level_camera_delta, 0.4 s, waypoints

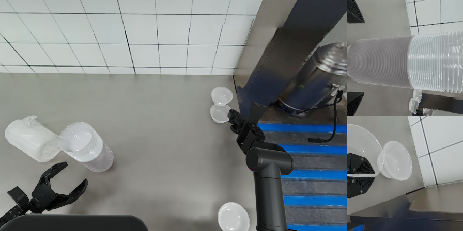R 286 736 470, -3 52 85, 97 22 -11, 6. L -352 693 192, 54 25 80, 83 0 -56, 108. Camera 793, 0 85 52, 100 0 0

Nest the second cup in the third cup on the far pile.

R498456507500500500496 L511510505500505500500
